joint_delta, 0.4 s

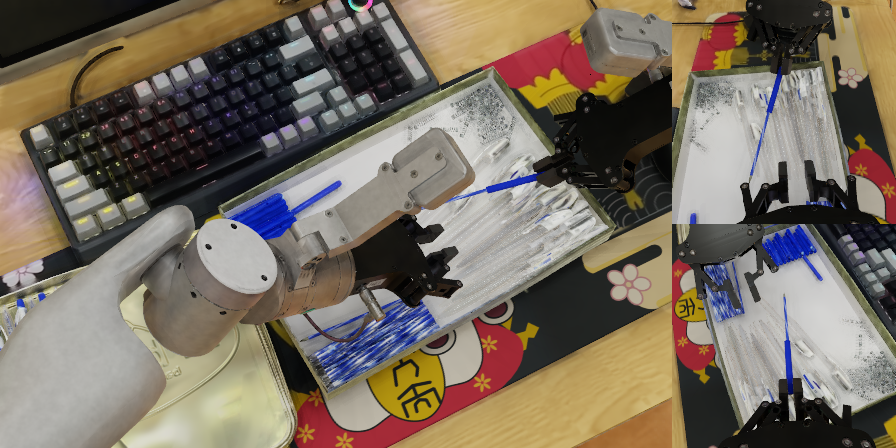R joints 34 69 -48 -84 37 6 65, 410 -261 78, 15 73 -67, 97 -23 -3, 5. L joints -63 25 90 -90 -53 26 -18, 390 -138 69, 9 -77 -64, -99 -11 -1, 16. Camera 136 67 828, 37 -16 -91, -40 -91 0

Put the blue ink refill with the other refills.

R490439486549499410539495 L485526511488511488460499
